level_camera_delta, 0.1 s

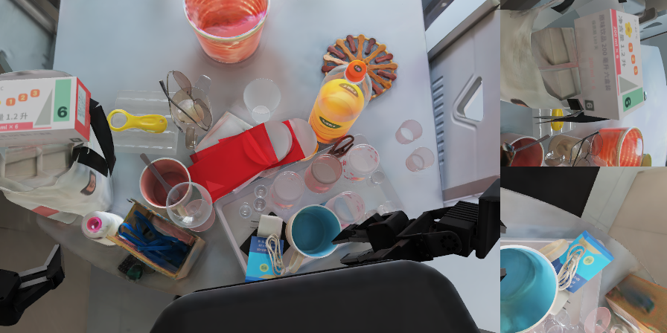R 169 779 38, -61 79 -9, -41 -22 89, 29. L -326 641 46, 9 60 80, 99 0 -11, 107. Camera 898, 0 97 23, 100 0 0

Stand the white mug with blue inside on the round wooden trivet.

R497503499500500500499
